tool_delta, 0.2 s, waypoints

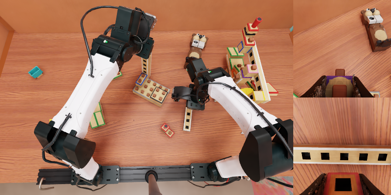R 196 709 229, -1 100 -1, 17 1 99, 30. L -1 518 403, 38 69 62, 87 -4 -49, 30. Camera 796, 0 94 34, 100 0 0

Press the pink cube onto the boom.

R501500500500500501470 L491500505500497499470
